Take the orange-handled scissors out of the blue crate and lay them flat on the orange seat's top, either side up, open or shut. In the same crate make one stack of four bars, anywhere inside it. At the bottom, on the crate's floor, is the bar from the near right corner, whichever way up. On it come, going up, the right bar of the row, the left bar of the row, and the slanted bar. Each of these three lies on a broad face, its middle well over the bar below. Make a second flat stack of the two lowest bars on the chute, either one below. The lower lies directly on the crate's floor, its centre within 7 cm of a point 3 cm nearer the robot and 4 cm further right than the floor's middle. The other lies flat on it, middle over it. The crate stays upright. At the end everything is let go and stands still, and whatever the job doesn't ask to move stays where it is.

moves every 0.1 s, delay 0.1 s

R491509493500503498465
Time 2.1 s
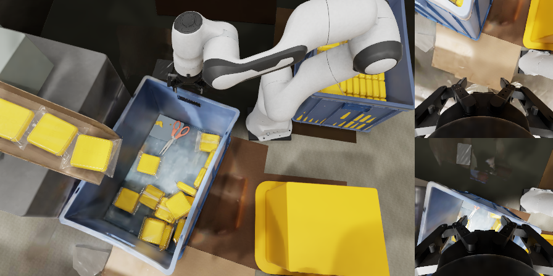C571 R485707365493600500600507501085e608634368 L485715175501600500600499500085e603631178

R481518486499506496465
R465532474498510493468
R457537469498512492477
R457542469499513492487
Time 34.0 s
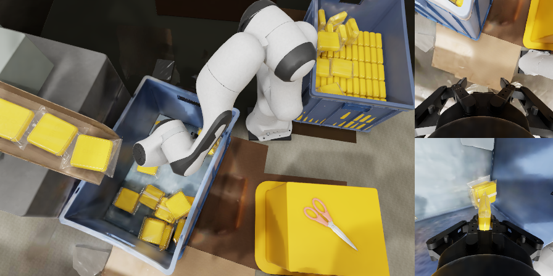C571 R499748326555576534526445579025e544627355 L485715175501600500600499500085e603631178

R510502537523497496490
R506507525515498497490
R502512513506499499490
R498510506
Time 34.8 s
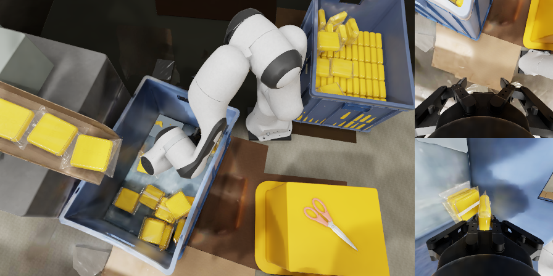C571 R503754339557562554521426564025e537630352 L485715175501600500600499500085e603631178

R499499502
R499499502
R499499502
hold
hold
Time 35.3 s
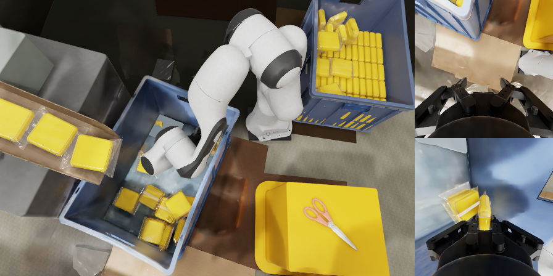C571 R502754339557562554521426564025e537630352 L485715175501600500600499500085e603631178

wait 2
R499501500
R498503501501500499490
R498503501501500499540
R499503500500501500540
R499501499500500500540
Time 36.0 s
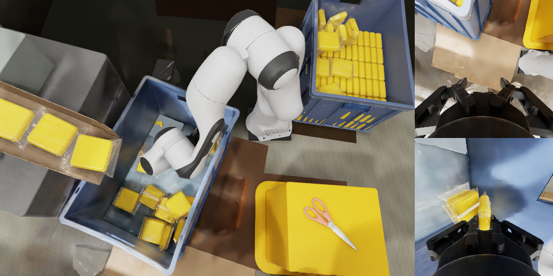C571 R502754340557561555520425563030e536631352 L485715175501600500600499500085e603631178

R500501499499500500540
R500508497500500500540
R499514495500500500533
R497512490500500500524
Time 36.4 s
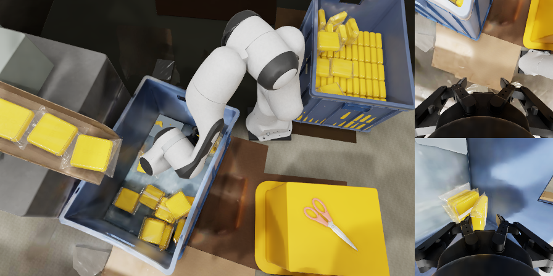C571 R502756339557561555520425563069e534631351 L485715175501600500600499500085e603631178

R495505487500500500515
R493499483499500501506
R495499480
R492477480501499500480
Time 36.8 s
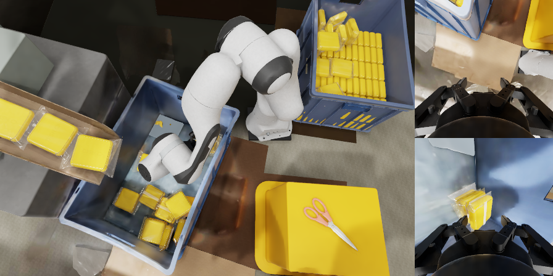C571 R499757333557562554521426563085e533633349 L485715175501600500600499500085e603631178

R488452480502498500480
R475437478503493503483
R468444476504489505492
R464456476507485505500
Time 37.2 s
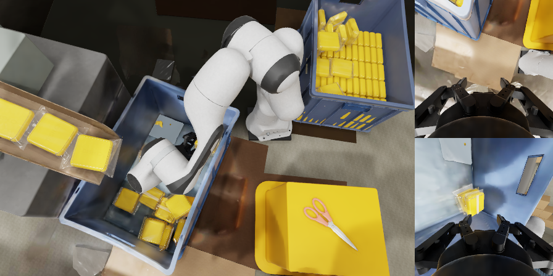C571 R492738326551562560519424562064e535632348 L485715175501600500600499500085e603631178

R463457476508483505500
R466457479509480506500
R472460481509478506500
R479472485510476506500
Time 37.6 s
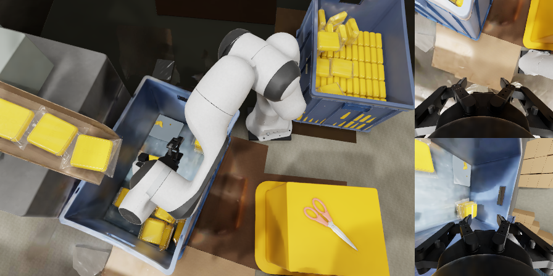C571 R478719316527557578510418557064e535634342 L485715175501600500600499500085e603631178

R480478488509476506500
R483480491509476506500
R485480492509476506500
R486482491509476506500
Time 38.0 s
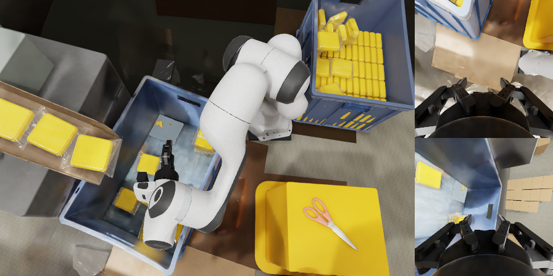C571 R470708311493546588499411546064e539633340 L485715175501600500600499500085e603631178

R485483491509476505500
R484483492509476505500
R485482492508476506500
R486482491509475506500
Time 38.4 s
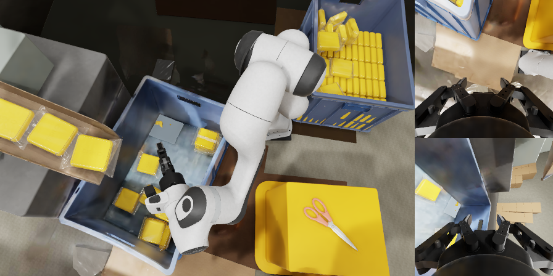C571 R464700306459532585494406533064e547629342 L485715175501600500600499500085e603631178

R486482490509475505500
R485482491509476505500
R485482490509476505500
R485480489509476506500
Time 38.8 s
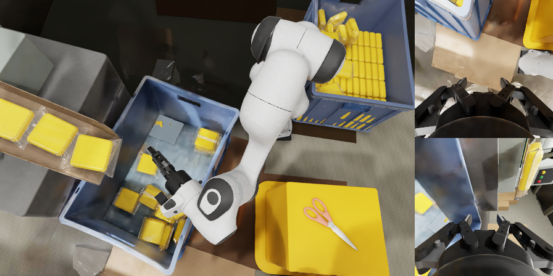C571 R457690301427515566494401515064e558625350 L485715175501600500600499500085e603631178

R485480488509475506500
R483477487509476506500
R482475485509476505500
R476468481509476506500
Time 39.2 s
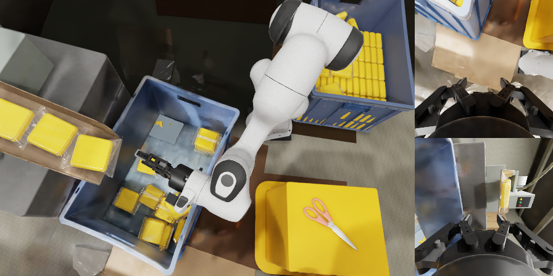C571 R452680296409501542500400503064e567623357 L485715175501600500600499500085e603631178

R472463478509476506500
R463471492506485504500
R457483504503493501500
R460492508
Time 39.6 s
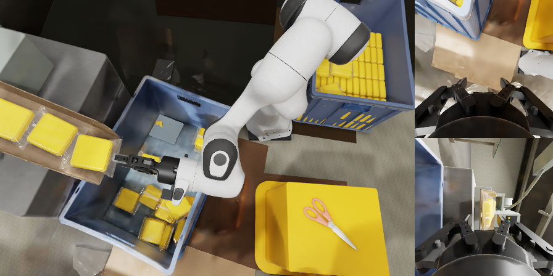C571 R440666291402490518509401494064e572623362 L485715175501600500600499500085e603631178

R467495505
R481497504
R487499503
R494503501
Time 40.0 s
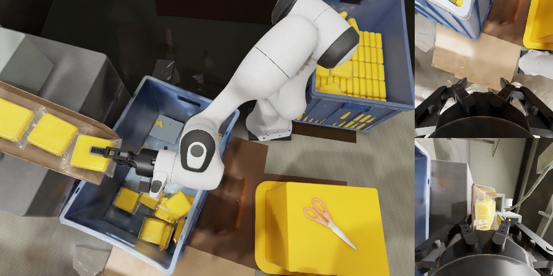C571 R428663294402490516509401493064e566623361 L485715175501600500600499500085e603631178

R498503499
R500504498
R500504498
R500504499
R500504499
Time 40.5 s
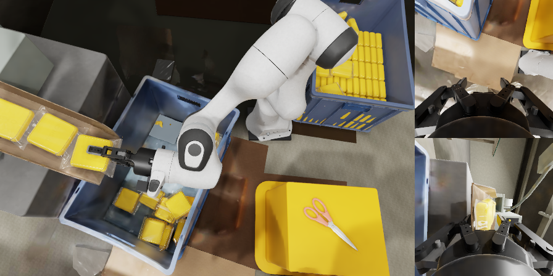C571 R427663294402490516509401493064e566623361 L485715175501600500600499500085e603631178

R500502499
hold
hold
R499503500
R499505500
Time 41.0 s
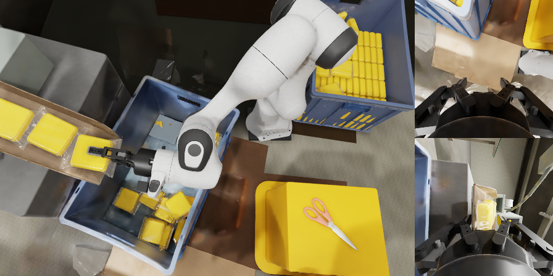C571 R427663294402491516508401493064e566623361 L485715175501600500600499500085e603631178

R498507500500499499500
R498505500
R498503500
R499502500
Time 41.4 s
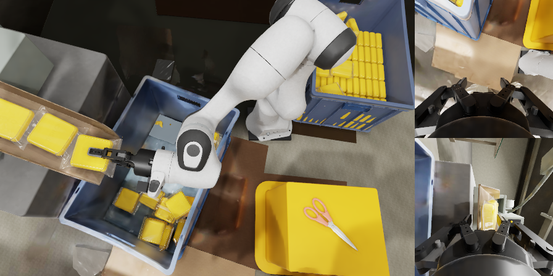C571 R426666294401492515507401493064e565623360 L485715175501600500600499500085e603631178

hold
R500501500
hold
R499501500
R503502499
R507504498
R511506497
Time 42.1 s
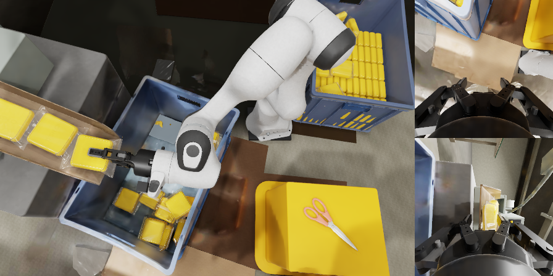C571 R426667293401492515507401493064e565623360 L485715175501600500600499500085e603631178

R513506497
R512506498
R511505498
R510505498
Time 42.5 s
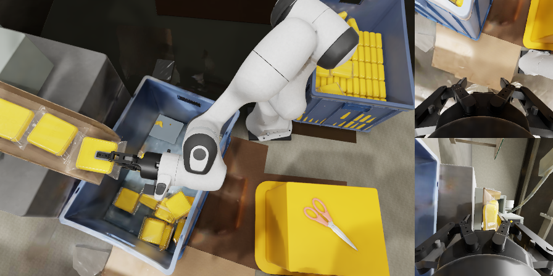C571 R430668292401492514508401493064e566623360 L485715175501600500600499500085e603631178

R510505498
R508505499
R507505499
R507506499
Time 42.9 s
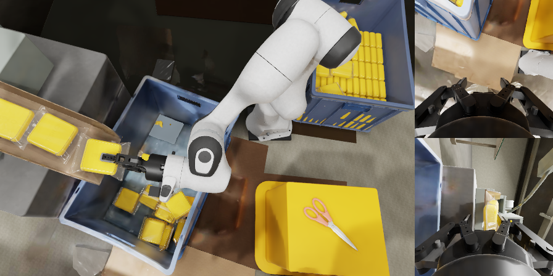C571 R433669291401491515508401493064e567623361 L485715175501600500600499500085e603631178

R508506499
R506506500
R504505501
R501504501
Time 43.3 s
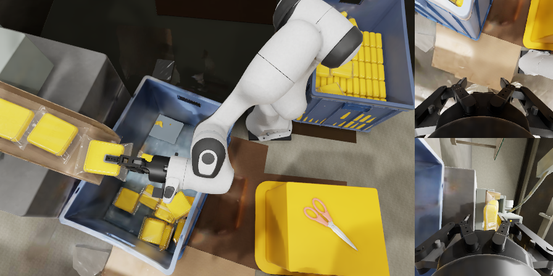C571 R435670290401491514508401493064e568623361 L485715175501600500600499500085e603631178

R501504501
R500500500
hold
hold
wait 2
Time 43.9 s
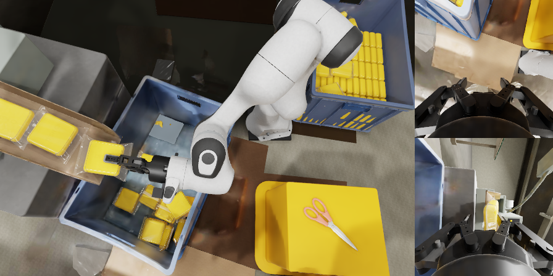C571 R435670290401492515508401493064e568623361 L485715175501600500600499500085e603631178

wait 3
R501497500
R502495499
R506494499501499506500
R510494499502498513500
R514497499503497517500
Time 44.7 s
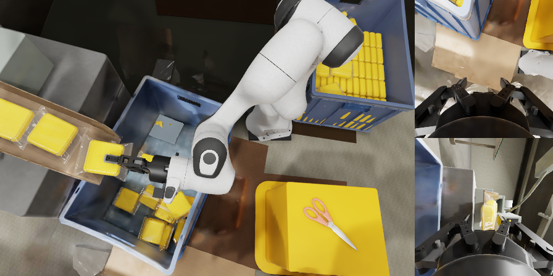C571 R436668290402487514512401492064e568623361 L485715175501600500600499500085e603631178

R514499498503497516500
R510496498502497512500
R508496498501498509500
R504496499501499505460
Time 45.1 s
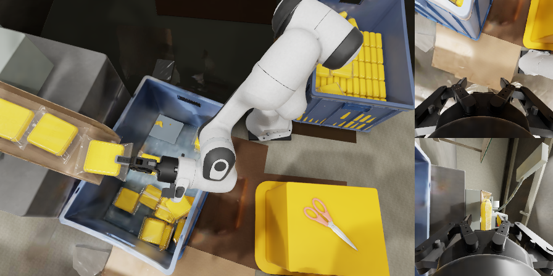C571 R441668290405469510530405489064e568623359 L485715175501600500600499500085e603631178

R502496499500499503460
R500498499500499501460
R500498499500499501460
R501498499500500501460
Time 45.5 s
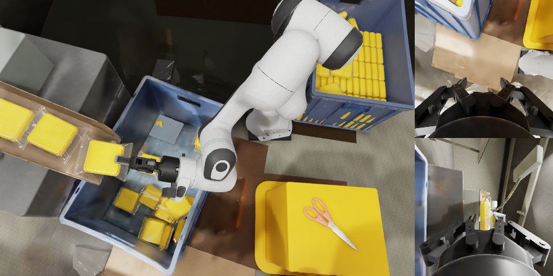C571 R442668290406467509532406489038e567623359 L485715175501600500600499500085e603631178

R501498499500500501467
R500500500500500500475
R500499500500500500475
R500499500500500500475
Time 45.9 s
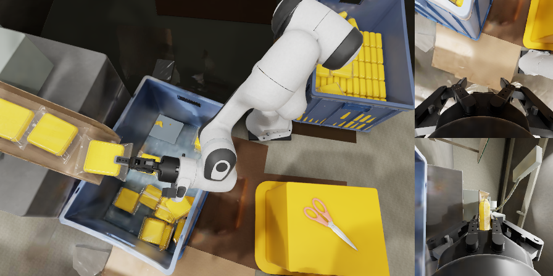C571 R442667290406466509533406489025e568623359 L485715175501600500600499500085e603631178

R511500496500500498490
R523500492499500495490
R541502487498502491490
R549502486498504490490
R541510492494512491490
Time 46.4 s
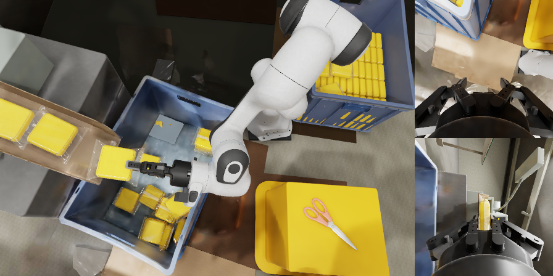C571 R455669285403477512522403491025e572623360 L485715175501600500600499500085e603631178

R530518498490519493490
R518524502489524495490
R515523498488523496490
R515520502488523497490
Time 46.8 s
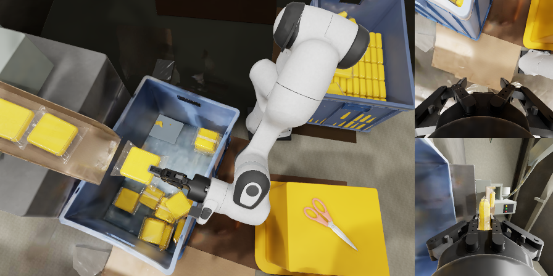C571 R464677285408488538513401499025e568624354 L485715175501600500600499500085e603631178

R517520501489523497490
R517523502489523496490
R515524503489523496490
R511524505488522496490
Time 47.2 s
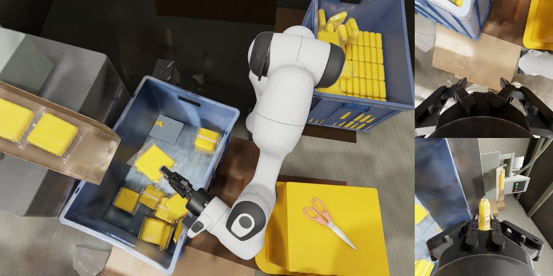C571 R471688287428503569509401514025e552629340 L485715175501600500600499500085e603631178

R510525507489523497490
R508528509488523496490
R506530510489523496490
R503532512488522497490
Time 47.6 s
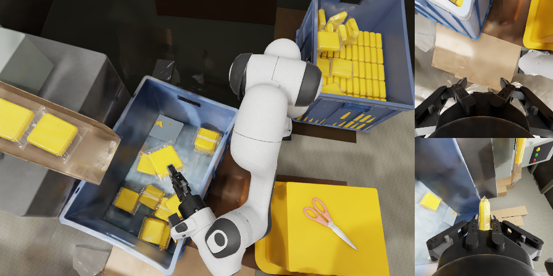C571 R474701291455520587511405528025e541636332 L485715175501600500600499500085e603631178

R501532514489522497490
R498535516488522496490
R496535517488522497490
R496535517488523497490
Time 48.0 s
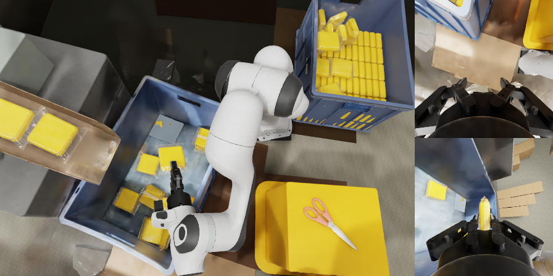C571 R473715298485537592517410539025e532641331 L485715175501600500600499500085e603631178

R497536516488522496490
R497538515487522496490
R496539517488522497490
R496544518488522497490
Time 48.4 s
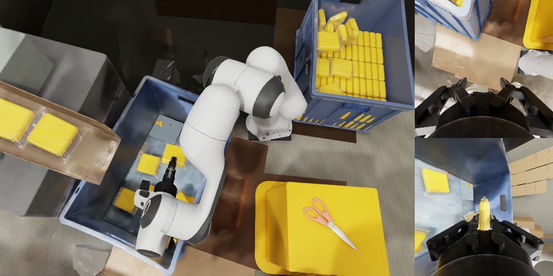C571 R471729305513551585526416547025e524644334 L485715175501600500600499500085e603631178

R496549518488521497490
R496556517489519497490
R496558516490516497490
R497556512493511498490
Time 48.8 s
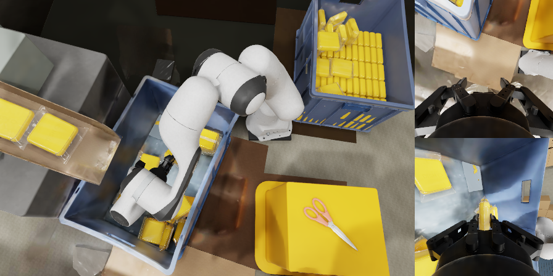C571 R469751313538563568537422551025e516648339 L485715175501600500600499500085e603631178

R498550511494509499490
R501532506497504500490
R502520503
R503508501
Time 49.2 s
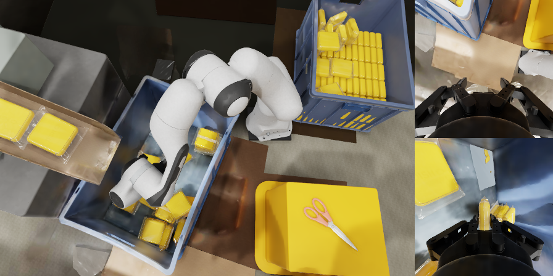C571 R468770317546566559541425552025e509653342 L485715175501600500600499500085e603631178

R502506500
R501503502
hold
hold
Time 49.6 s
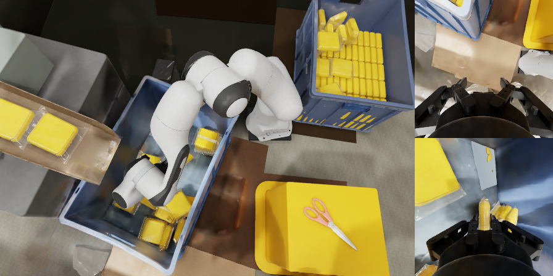C571 R469772318546566559541425552025e509654341 L485715175501600500600499500085e603631178

hold
R500501500500501500490
R500503500
R500503500500501499540
R500503499500500499540
R501503501500500500540
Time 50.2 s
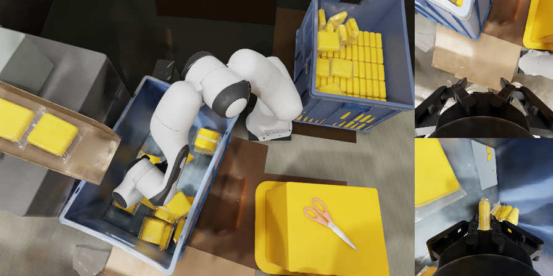C571 R469773318546566559541425552030e508654341 L485715175501600500600499500085e603631178

R503505503500500500540
R502511502500500500540
R500514500500500500533
R495510494500500500524
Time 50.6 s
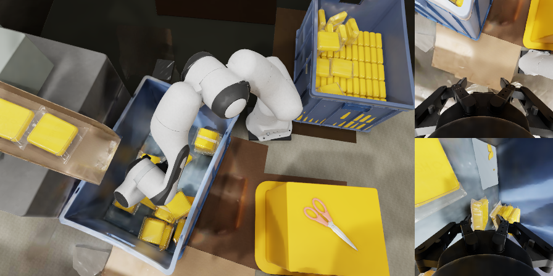C571 R470775318546566559541425552065e508655341 L485715175501600500600499500085e603631178

R492504490500500500515
R488499485500500500506
R488499485
R490477485500497499460
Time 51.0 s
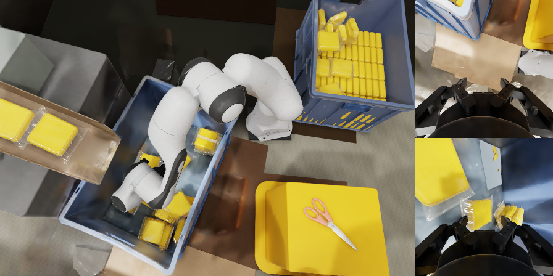C571 R466777314546567559541426552085e507658339 L485715175501600500600499500085e603631178

R492451487500494499460
R497434488500486501463
R502440488500479501472
R506454490501475501482
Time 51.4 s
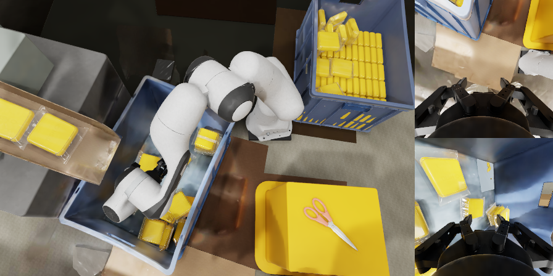C571 R464754308533567566531426560053e514651338 L485715175501600500600499500085e603631178

R505456491501475501491
R500450493500476501500
R500449494500476500500
R498453494500476499500
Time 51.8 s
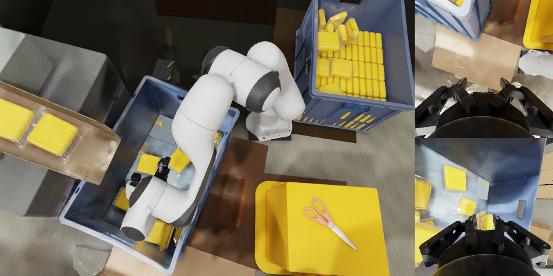C571 R464736304510567574511426566044e525641339 L485715175501600500600499500085e603631178

R497454494500476499500
R494454494499476499500
R493453494498476499500
R493455495498476498500
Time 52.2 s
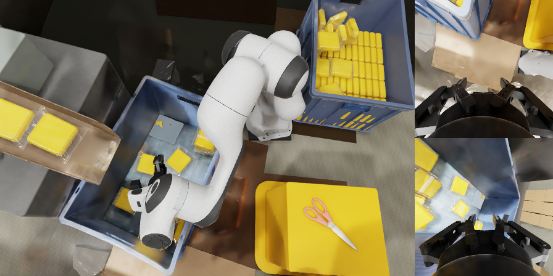C571 R463716300485568572486426566044e539632343 L485715175501600500600499500085e603631178

R492456496499475498500
R491455496499475498500
R491455495499476498500
R486453497498476498500
